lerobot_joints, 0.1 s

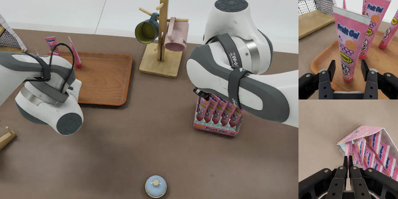R joints 64 11 -36 -108 5 118 -21, 517 -114 157, 1 -1 -100, 76 -65 2, 5. L joints -13 4 -3 -142 113 138 -146, 571 433 58, 71 50 -50, 58 -81 0, 56. Camera 2 2 851, 57 7 -82, 12 -99 -1
{"right_j1.pos": 64.2, "right_j2.pos": 10.8, "right_j3.pos": -36.3, "right_j4.pos": -108.0, "right_j5.pos": 4.6, "right_j6.pos": 117.5, "right_j7.pos": -21.2, "right_grip.pos": 6, "left_j1.pos": -12.5, "left_j2.pos": 4.2, "left_j3.pos": -3.4, "left_j4.pos": -142.4, "left_j5.pos": 112.6, "left_j6.pos": 138.1, "left_j7.pos": -146.3, "left_grip.pos": 63}

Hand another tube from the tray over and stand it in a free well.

{"right_j1.pos": 63.9, "right_j2.pos": 12.0, "right_j3.pos": -36.2, "right_j4.pos": -107.4, "right_j5.pos": 5.2, "right_j6.pos": 118.1, "right_j7.pos": -21.6, "right_grip.pos": 0, "left_j1.pos": -12.8, "left_j2.pos": 3.9, "left_j3.pos": -3.7, "left_j4.pos": -142.4, "left_j5.pos": 111.4, "left_j6.pos": 137.7, "left_j7.pos": -145.7, "left_grip.pos": 39}
